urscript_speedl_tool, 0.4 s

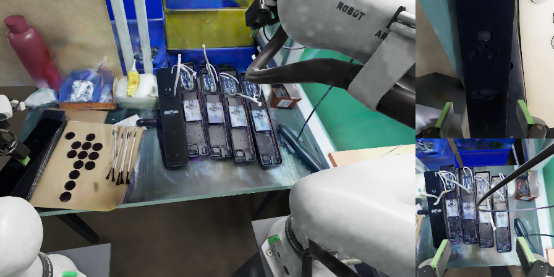R 166 295 501, -8 86 50, 99 1 14, 91. L -512 654 364, -1 100 0, 99 1 -17, 90. Camera 711, 6 81 58, 100 -8 0

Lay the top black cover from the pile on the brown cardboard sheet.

speedl(in_tool([0.000, 0.000, 0.000, 0.00, 0.00, 0.00]), a=5) # right
rq_move(0) # right
speedl(in_tool([-0.001, 0.001, -0.001, 0.00, 0.00, 0.00]), a=5) # left
rq_move(1) # left
